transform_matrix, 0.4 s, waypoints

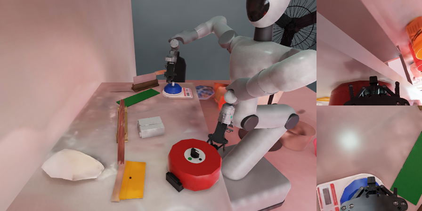R 329 -395 128, 31 42 -85, 86 -51 6, 0. L 321 202 23, 41 29 -87, -58 82 1, 0. Camera 762 745 646, -25 -82 -51, -95 30 -1
right matrix: 0.409 0.860 0.306 0.329 0.750 -0.508 0.424 -0.395 0.520 0.056 -0.853 0.128; gripper: 0.000
left matrix: -0.710 -0.575 0.406 0.321 -0.496 0.818 0.292 0.202 -0.500 0.006 -0.866 0.023; gripper: 0.000

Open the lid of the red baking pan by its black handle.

right matrix: 0.328 0.892 0.310 0.366 0.772 -0.442 0.456 -0.357 0.544 0.089 -0.834 0.125
left matrix: -0.706 -0.581 0.405 0.323 -0.501 0.814 0.294 0.204 -0.501 0.005 -0.865 0.037
